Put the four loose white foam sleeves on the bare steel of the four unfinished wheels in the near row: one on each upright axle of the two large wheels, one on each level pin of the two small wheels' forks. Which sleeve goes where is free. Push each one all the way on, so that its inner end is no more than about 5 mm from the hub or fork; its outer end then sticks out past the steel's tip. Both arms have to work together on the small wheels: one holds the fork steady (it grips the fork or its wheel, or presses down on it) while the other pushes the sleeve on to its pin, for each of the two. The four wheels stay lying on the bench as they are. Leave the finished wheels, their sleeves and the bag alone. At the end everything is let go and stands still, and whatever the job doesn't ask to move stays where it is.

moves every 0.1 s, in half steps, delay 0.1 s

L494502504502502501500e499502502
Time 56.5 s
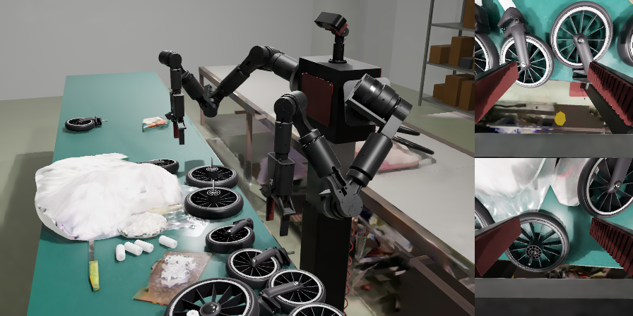C520 R437678789501600500466501594088e470646828 L531676583497600500464499593088e578649573

L472508524507508505500e495506509
L447518540512512509500e491510518
L422524554514516514500e488516526
L401530565516520519500e485518533
L383534573518522522500e483522540
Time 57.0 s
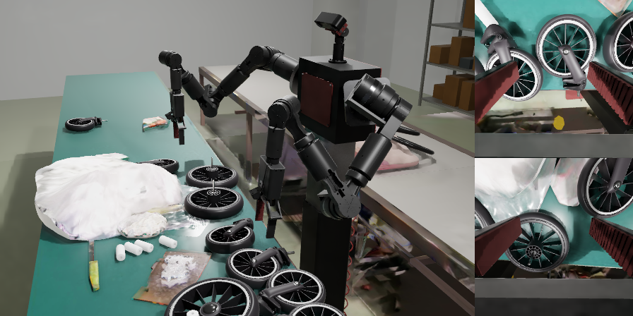C520 R437678789501600500466501594087e470646828 L516680590488599509475488596087e576652577

L371538577517524523500e481522546
L361540580513526528500e480524552
L355542580510528531500e483526558
L353544579504530534500e482524559
L354546576500530534500e483522562
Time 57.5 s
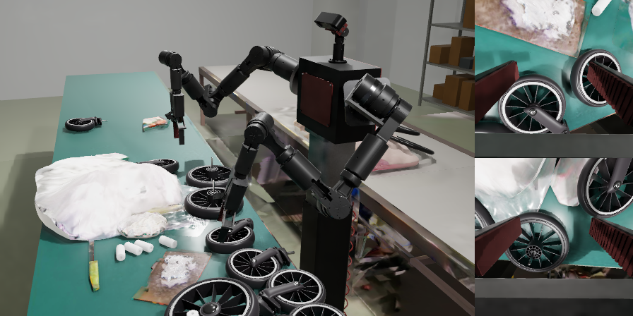C520 R437678789501600500466501594087e470646828 L485690605470593521500478597087e573657587

L361546574496530535500e482520564
L368544574492530533500e484518565
L380542575487530534500e485514563
L392538571485528533500e490514560
L408534570485526529500e492510557
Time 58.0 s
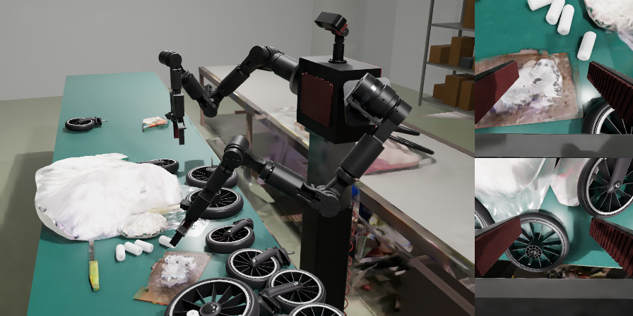C520 R437678789501600500466501594087e470646828 L451702619449583524532492595087e570661602

L421528569484526526500e490506550
L434522563483524523500e492506544
L449516556487518518500e494504538
L463508548491514514500e496502528
L478502535496510509500e497502518
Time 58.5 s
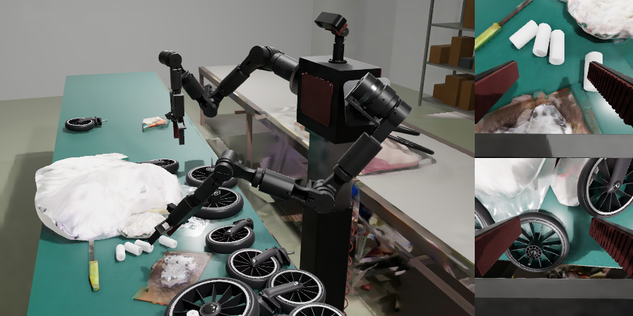C520 R437678789501600500466501594087e470646828 L434710630438575522549515586087e568663612

L490496522500504504500e499500508
L496494516
L497494514
L497494514
L496492516
